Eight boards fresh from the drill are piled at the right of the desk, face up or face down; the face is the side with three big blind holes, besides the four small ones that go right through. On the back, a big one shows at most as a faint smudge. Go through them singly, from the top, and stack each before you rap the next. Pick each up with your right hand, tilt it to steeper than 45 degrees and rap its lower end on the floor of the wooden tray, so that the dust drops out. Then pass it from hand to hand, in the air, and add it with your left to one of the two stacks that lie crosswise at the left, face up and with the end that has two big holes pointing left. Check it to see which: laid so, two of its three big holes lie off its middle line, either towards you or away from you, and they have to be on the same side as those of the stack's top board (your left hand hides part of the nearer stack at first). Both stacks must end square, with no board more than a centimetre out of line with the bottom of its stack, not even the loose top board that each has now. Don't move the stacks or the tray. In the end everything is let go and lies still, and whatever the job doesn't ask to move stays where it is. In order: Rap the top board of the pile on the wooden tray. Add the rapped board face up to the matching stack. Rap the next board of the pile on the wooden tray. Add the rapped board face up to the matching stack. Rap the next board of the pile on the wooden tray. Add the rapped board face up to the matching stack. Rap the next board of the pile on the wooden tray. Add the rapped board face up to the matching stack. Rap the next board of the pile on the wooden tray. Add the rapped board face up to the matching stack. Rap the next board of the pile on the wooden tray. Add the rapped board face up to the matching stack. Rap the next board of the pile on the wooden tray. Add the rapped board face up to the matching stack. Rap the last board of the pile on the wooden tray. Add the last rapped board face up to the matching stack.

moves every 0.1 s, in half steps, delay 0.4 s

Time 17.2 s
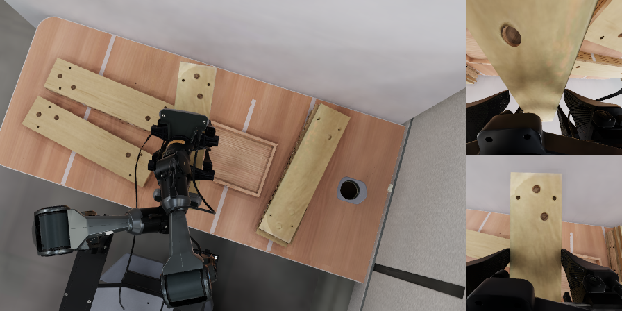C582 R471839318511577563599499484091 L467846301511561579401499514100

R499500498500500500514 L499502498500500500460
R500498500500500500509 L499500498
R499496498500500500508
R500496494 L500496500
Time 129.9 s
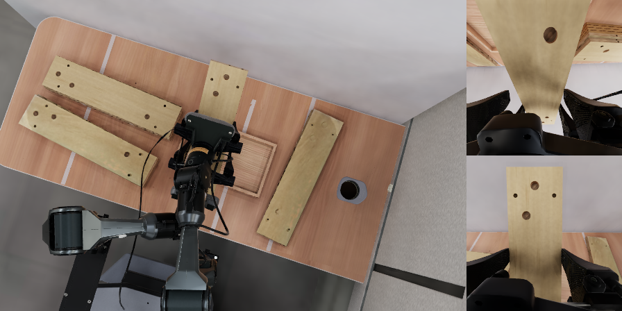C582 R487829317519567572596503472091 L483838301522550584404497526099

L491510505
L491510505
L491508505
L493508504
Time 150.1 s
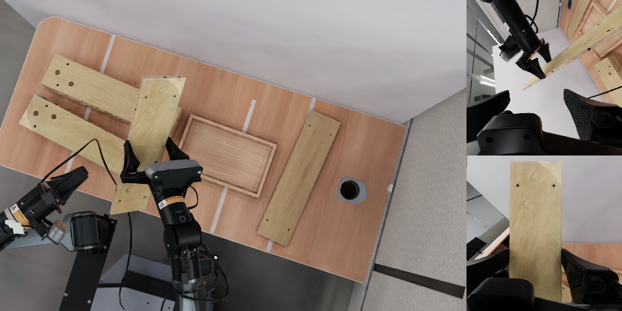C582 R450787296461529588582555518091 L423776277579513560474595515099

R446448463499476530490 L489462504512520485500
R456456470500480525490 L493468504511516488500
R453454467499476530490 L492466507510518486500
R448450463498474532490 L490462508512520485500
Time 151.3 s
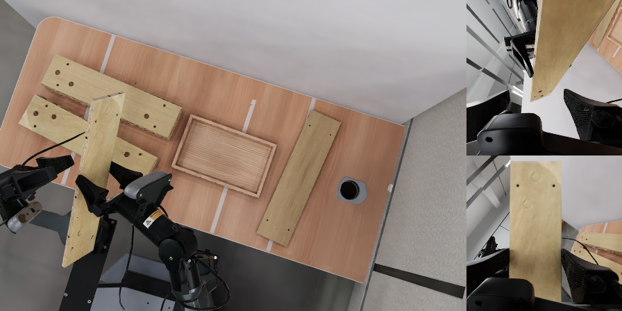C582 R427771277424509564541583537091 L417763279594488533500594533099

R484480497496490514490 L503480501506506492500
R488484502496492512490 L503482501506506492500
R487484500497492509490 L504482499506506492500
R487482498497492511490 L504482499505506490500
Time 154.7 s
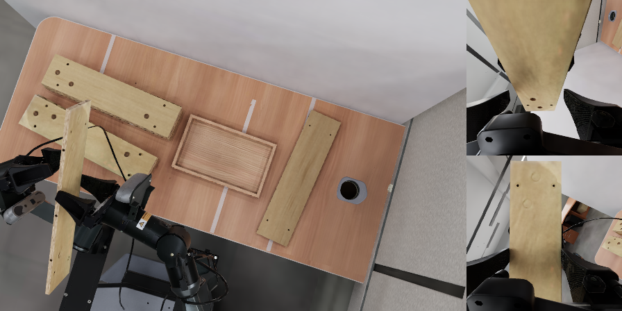C582 R419761270413493548515591539091 L419757280595476522514591538099

L509506495
L507508496
L507508496
L507508496
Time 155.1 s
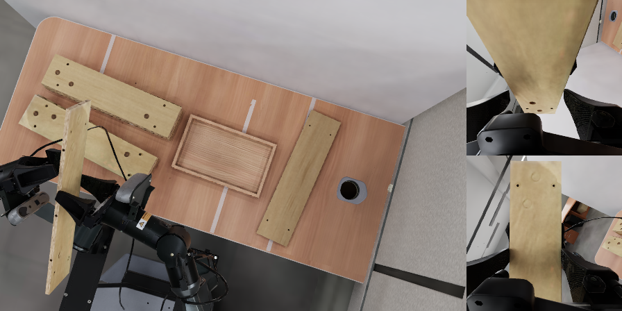C582 R419761270413493548515591539091 L421756279595477522514591538099

L506506498
hold
hold
hold
hold
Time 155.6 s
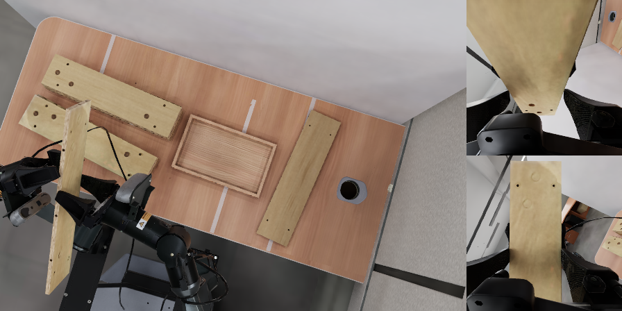C582 R419761270413493548515591539091 L422757279595477521513591539099

L500500500500500500460
L500500500500500500460
L500502500500500500460
L500500500500500500460
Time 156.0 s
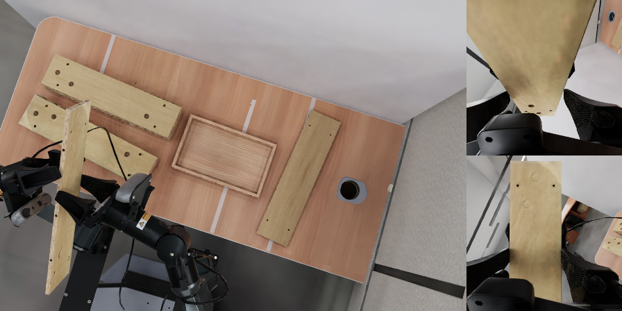C582 R419761270413493548515591539091 L422757279595477522513591539099

R500498500500500500514 L500502500500500500460
R502498499500500500509
R506498498500500500508
R508502497
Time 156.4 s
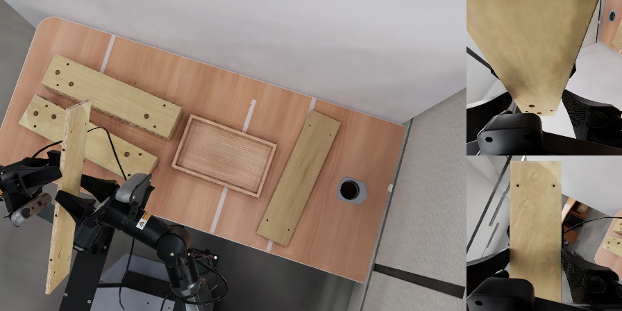C582 R419761270413494548515591539091 L422757279595477522513591539092

R517502494 L496498501
R527504491 L496498501
R534524499497504491500 L489512506496488506490
R539542504495508485500 L484526509494476513490
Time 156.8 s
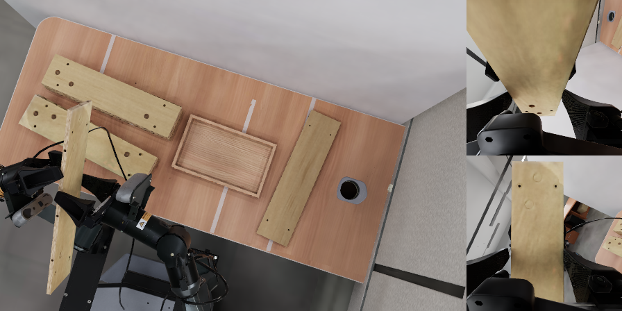C582 R419760270413493548514591539099 L423758278595478521513591539092

R542560518491514480500 L484542509492468520490
R544576532488518477500 L489550504490466522490
R535572529489516478500 L497544497492474520490
R535574530488516477500 L504542494491476518490
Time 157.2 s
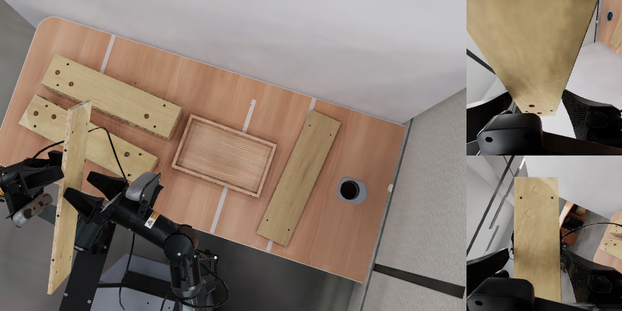C582 R425761271415494552516591538099 L422759279594480527508592539092

R539576536487516475500 L508542493489476518490
R540578537485516473500 L510542492489476516490
R542582539485516473500 L517542494487476517490
R547586539482514472500 L522540495486478515490
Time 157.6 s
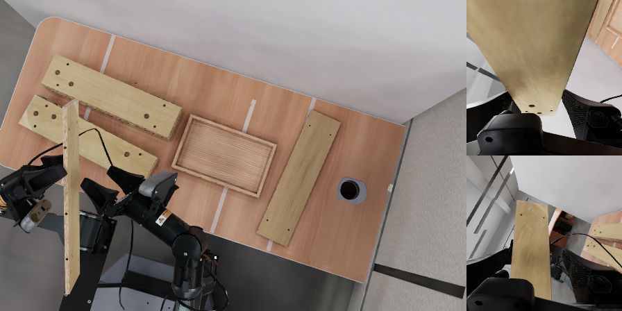C582 R431768276420503560527591532099 L419766280590491543492593537092

R550590544480516473500 L524538496486478515490
R554590541479514473500 L526538502484476516490
R555590539479514473500 L530536507484476514490
R559588537480514473500 L532536508485478513490
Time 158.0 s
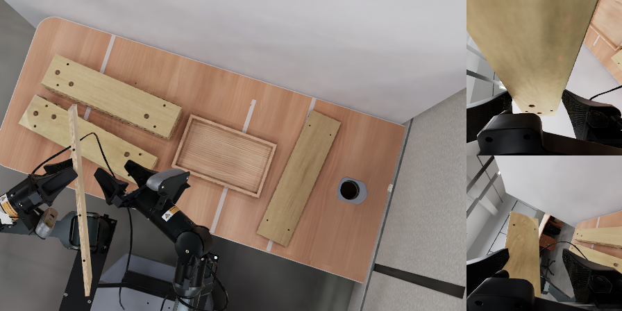C582 R437776282427514567540588525099 L421773280583502555478593530092

R542570524484508478500 L523522505490486508490
R545568523482508478500 L524520509490488508490
R554572524482508478500 L526522515488486508490
R564580527479510475500 L530532520487480511490
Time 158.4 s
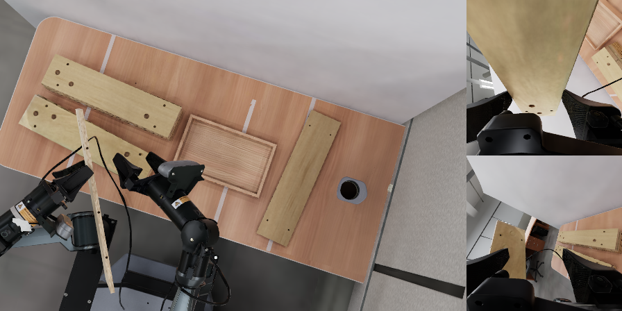C582 R445787289436528572552584513099 L424781281573516566463591518092

R548564518483506480500 L522522516489486506490
R549564513483506480500 L523524518490488508490
R555566513482506478500 L522526522489486510490
R567574518480508477500 L524534528487482513490
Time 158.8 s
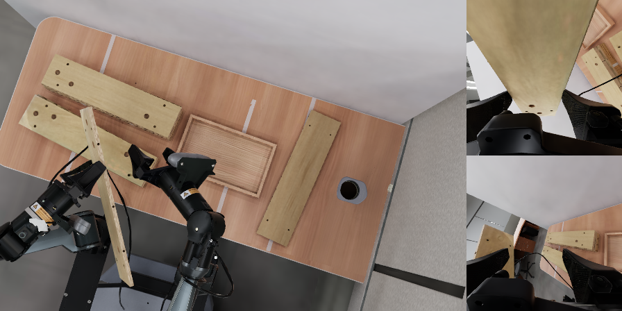C582 R453796294444540572561579504099 L428787283565526572454589509092

R552560512484506482500 L520524521490488508490
R556558509484506482500 L521526518490490509490
R564558508485506480500 L516530524489492510490
R550548505486504484500 L513520519492494507490
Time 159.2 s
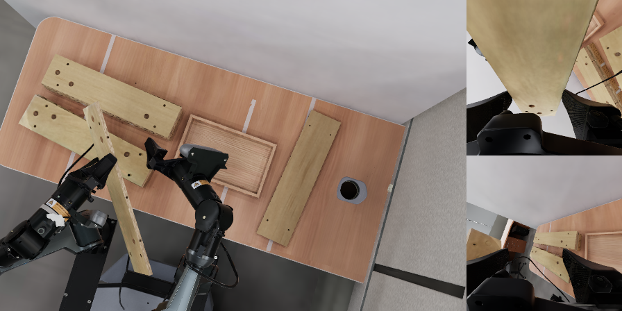C582 R461805297451551571568573495099 L430793287554536576447585498092

R532532500490502489500 L511508507497494503490
R539538502489502487500 L511512509496490506490
R537536503490502489500 L509512510496488506490
R553550501486504484500 L497524522494478508490
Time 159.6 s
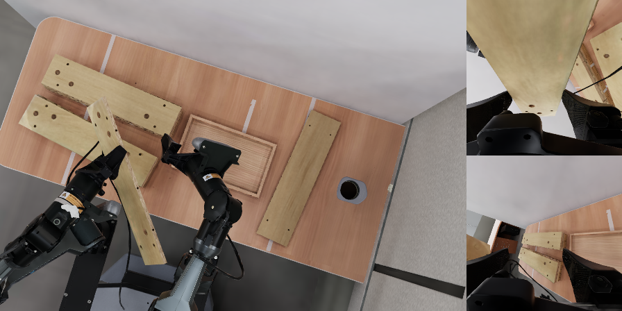C582 R469813300458559568573567487099 L433799290546546576441580488092

R566556501484504482500 L487532532491474511490
R578564501480506479500 L490544533488476515490
R563554498484504482500 L495534523489486512490
R562552496484504482500 L494534521489488512490
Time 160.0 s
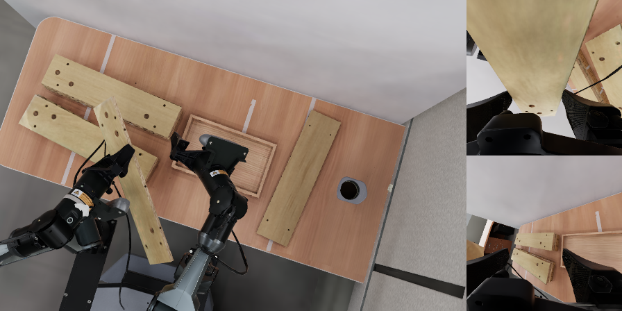C582 R474817301462564567576563484099 L435802291543551575438577484092

R568554494484504482500 L489538523489486512490
R580560493481504481500 L482546527488482515490
R563550492484504484500 L486536521490486509490
R564550489484502484500 L480536521489486510490
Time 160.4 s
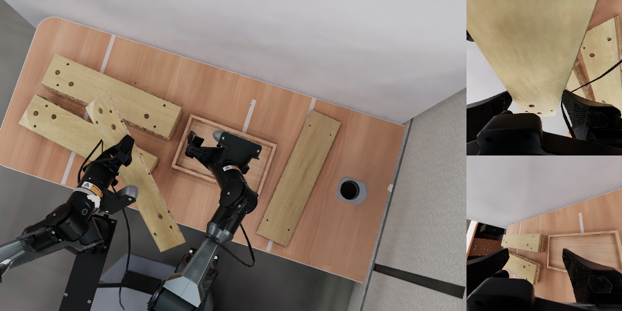C582 R484825302469572563581555477099 L433809296528558576434570471092

R568552488484502484500 L474540523487484511490
R580558486482504483500 L467548528485482513490
R563548486485502486500 L475536521489486510490
R564546483482502485500 L471536520489486510490
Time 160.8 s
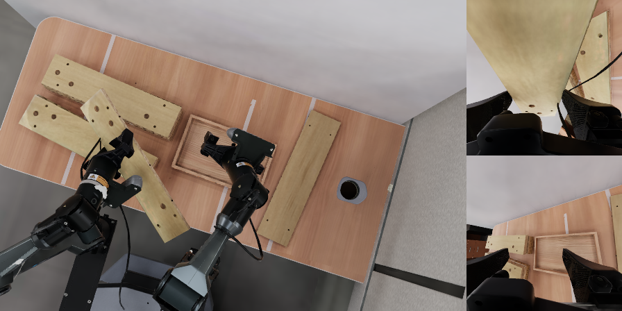C582 R494832303476578558584547472099 L430816299516565574432562461092

R570548481482502485500 L463540523487484511490
R580554480482502483500 L454548526485482511490
R563546481485502486500 L466538518488486508490
R563546479485500486500 L463538516488486508490
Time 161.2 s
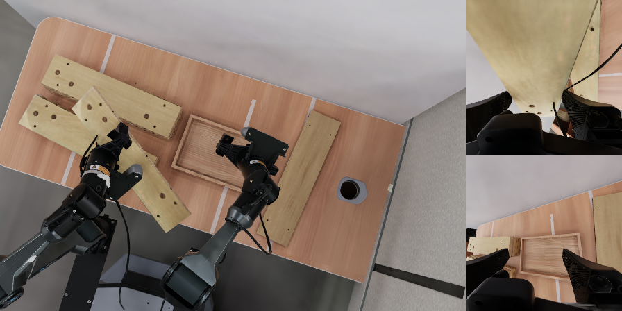C582 R504839302483583553586539467099 L425824303504571570432553450092

R568548475483502487500 L456542519484484509490
R578554474480502485500 L444548523483482512490
R560542476485500488500 L459536516486488509490
R559542474485500488500 L456536513486486509490
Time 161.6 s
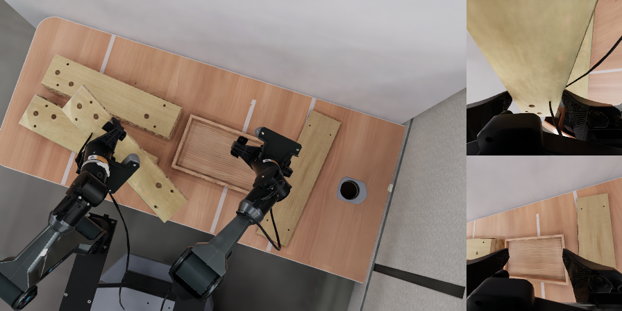C582 R514845301490587548588531463099 L418831306492576564434544439092

R563546473483500487500 L447542513484484509490
R575552471482500485500 L437550514480480511490
R576556469482500485500 L432554512477480512490
R572556468483500487500 L430552511477480512490
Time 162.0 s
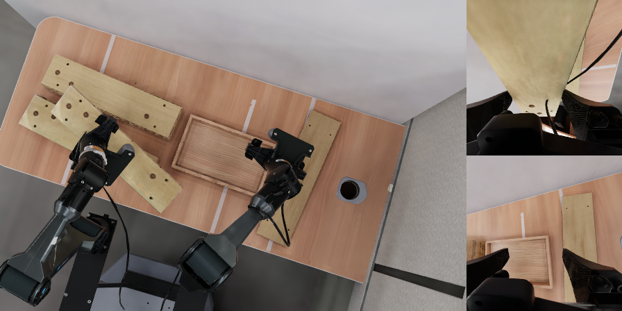C582 R524852299495591542589523460099 L410838309482581556438534430092

R566552470483500487500 L431548508478482511490
R558548470484500489500 L434544509480484511490
R548544474484498490500 L439538507482488510490
R538540475487498492500 L447532507484490509490
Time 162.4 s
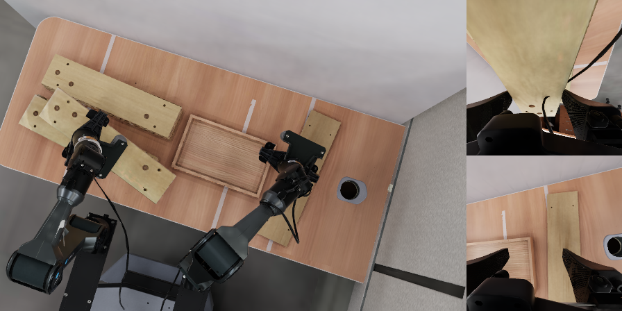C582 R535859297502593536590514458099 L400847311471585543445522420092

R530534477489498493500 L458524507488494508490
R521524480492498494500 L471510508491496505490
R515522482491498497500 L476506510495498504490
R510520484491498497500 L478504509495498504490
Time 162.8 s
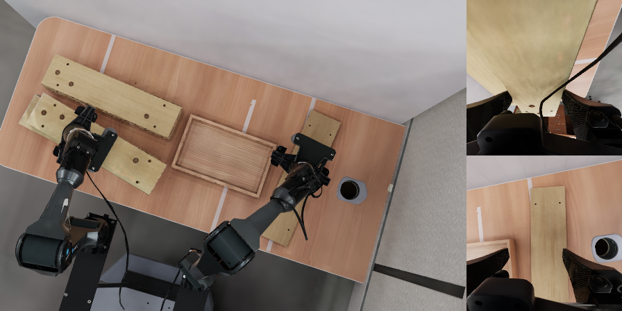C582 R543866295507595530590507457099 L391855311463588530453510412092

R508522485491498497500 L480506509495498504490
R506522485493498498500 L482504508495498504490
R504522488493498498500 L482504510
R502522487491498499500 L480504511495498504490
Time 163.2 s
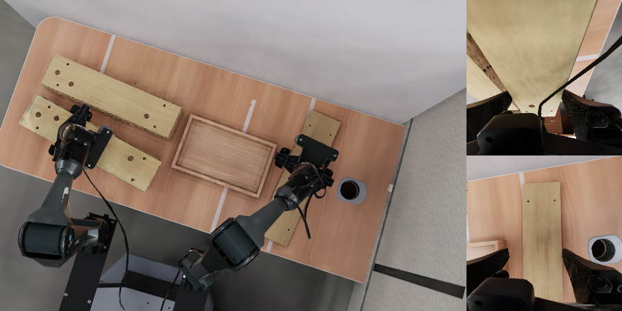C582 R546870294509596528590504457099 L386859312460589524455504411092

R499522485491498499500 L480504511495498504490
R499518485492498501500 L484500508
R498514488494498500500 L489494506
R498512486 L491492505
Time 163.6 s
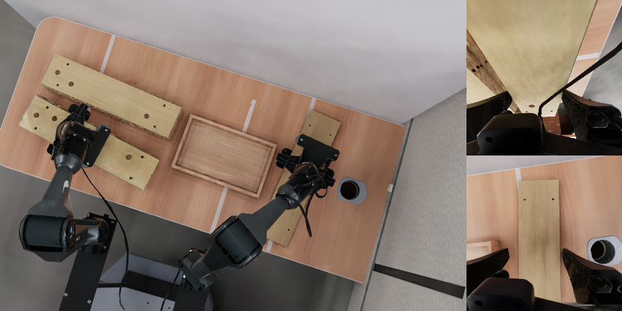C582 R547872293510596527591502458099 L384861312459589520457501410092

R498508488 L493490504
R498508486 L493492504
R496508487 L493490504
R496508489 L493492504
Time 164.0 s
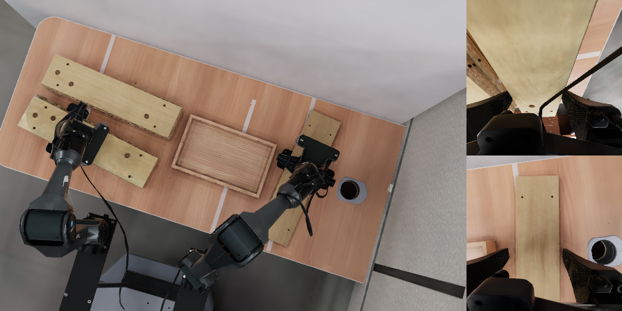C582 R548874293510596525591502458099 L383863313459589518458499409092

R497506491 L496496501
R498504494
R496504495
R497502497
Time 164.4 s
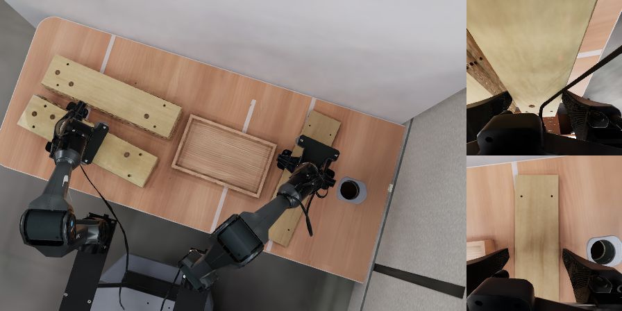C582 R548874293511596525591501459099 L383862313459589519457499410092

hold
hold
hold
R498506501 L496504501
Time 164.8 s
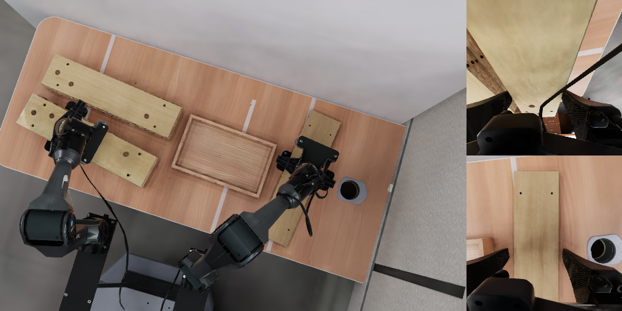C582 R548874292510597523591500459099 L382862314458589519457499410092

R497510503496498501500 L494508506
R497516503 L494512506
R497518503 L497514505
R499516504 L500514506
R501516504 L502516506
R502512506 L503514501
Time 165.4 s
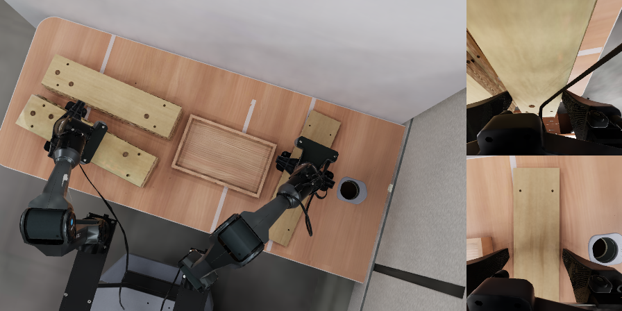C582 R547876291510597522591500459099 L382862313458589518457498410092

R502506506 L502512499
R502502506 L503510497
R500500506 L503508497
R500500506 L503508497
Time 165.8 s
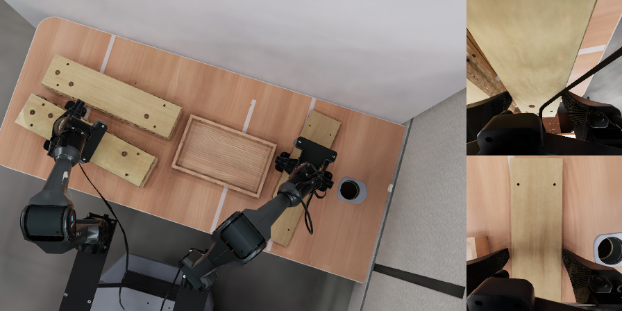C582 R547878291509597521591501459099 L381864314457589518457498410092

R502500506 L503508497
R501500504502500499460 L502506499501500497514
R501500502502500499460 L502504499499500498509
R501500502502500499460 L502502499499500498508
